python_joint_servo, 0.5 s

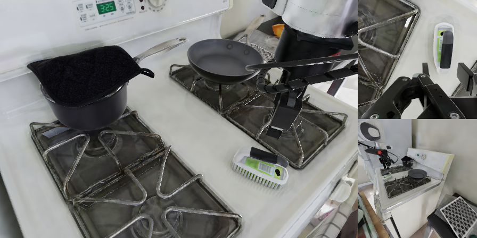R joints 20 -21 5 -152 3 132 10, 358 166 131, -1 1 -100, -20 98 1, 44. Camera 332 509 420, 39 -60 -69, -82 -57 3
arm.servo_j([0.344, -0.370, 0.086, -2.661, 0.055, 2.307, 0.178])
arm.gripper.move(0.044)

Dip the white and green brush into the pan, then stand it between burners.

arm.servo_j([0.363, -0.346, 0.125, -2.648, 0.055, 2.317, 0.233])
